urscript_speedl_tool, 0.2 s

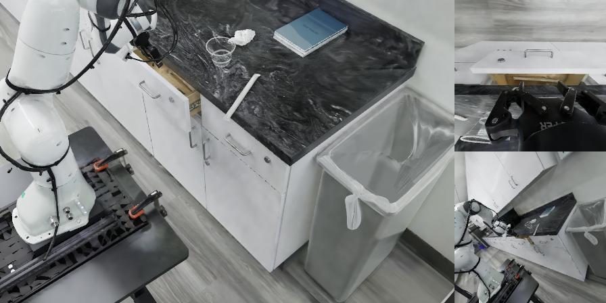R -259 1016 1289, 25 95 20, -65 1 76, 87. Camera 1008, 0 76 65, 100 0 0

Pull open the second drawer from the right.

speedl(in_tool([0.000, -0.001, 0.081, 0.00, 0.00, 0.00]), a=5)
rq_move(1)
